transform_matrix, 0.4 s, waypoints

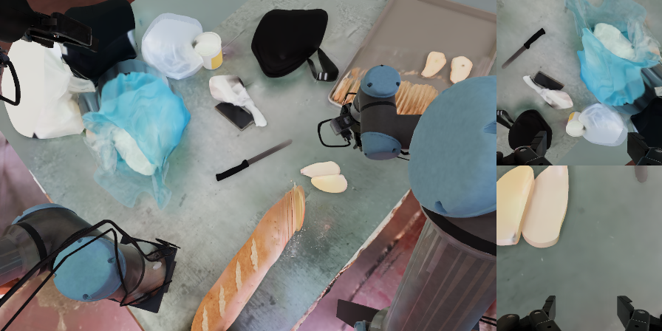R 528 -145 64, 10 0 -99, 82 56 8, 71. L 369 424 539, 45 1 -89, -2 100 0, 88. Camera 60 -13 892, 35 19 -92, 22 -97 -11
right matrix: -0.557 0.824 0.102 0.528 0.829 0.560 0.000 -0.145 -0.057 0.084 -0.995 0.064; gripper: 0.071
left matrix: -0.892 -0.022 0.451 0.369 -0.019 1.000 0.011 0.424 -0.451 0.001 -0.892 0.539; gripper: 0.088

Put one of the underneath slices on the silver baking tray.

right matrix: -0.310 0.941 0.136 0.378 0.951 0.308 0.042 -0.116 -0.003 0.142 -0.990 0.052; gripper: 0.072
